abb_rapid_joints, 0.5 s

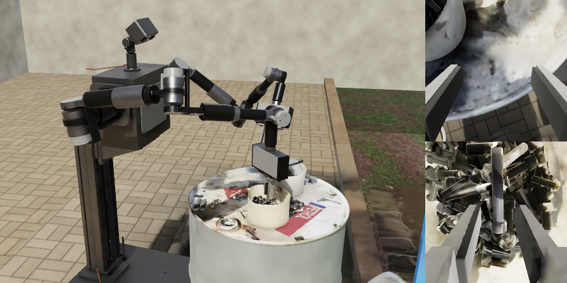R joints 11 86 -23 -49 113 81 -9, 614 -183 109, 0 -1 -100, 76 -64 0, 22. L joints -138 -71 126 -102 -73 106 40, 511 209 152, -9 -49 -87, -98 18 0, 44. Camera 945 -1680 856, -32 88 -34, 94 34 0
T_ROB_R: MoveAbsJ [11.2,85.9,-23.1,-49.2,112.9,81.1,-8.9], vmax, fine, tool0;
T_ROB_R: g_MoveTo 21.6;
T_ROB_L: MoveAbsJ [-138.4,-71.5,125.7,-101.7,-73.3,105.5,39.8], vmax, fine, tool0;
T_ROB_L: g_MoveTo 43.9;

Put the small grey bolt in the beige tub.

T_ROB_R: MoveAbsJ [16.2,90.1,-21.6,-60.5,114.5,80.0,7.0], vmax, fine, tool0;
T_ROB_R: g_MoveTo 28.1;
T_ROB_L: g_MoveTo 42.6;
